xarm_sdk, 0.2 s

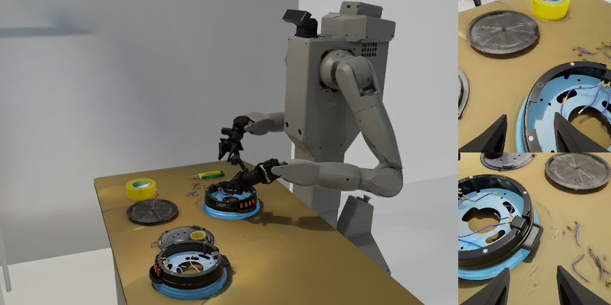R 406 -132 143, 62 57 -54, 66 -75 -2, 42. L 489 146 131, 64 -58 -51, -66 -75 2, 42. Camera 1059 1696 882, -33 -88 -34, -94 35 0
right.set_servo_cartesian([406.3, -131.5, 143.1, -177.5, -57.4, 39.3])
right.set_gripper_position(396)
left.set_servo_cartesian([489.1, 145.9, 131.5, 177.6, -59.6, -39.5])
left.set_gripper_position(395)

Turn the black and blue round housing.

right.set_servo_cartesian([383.3, -75.5, 136.1, -179.0, -50.2, 62.5])
left.set_servo_cartesian([514.9, 111.1, 129.3, 179.7, -54.0, -61.2])
left.set_gripper_position(392)
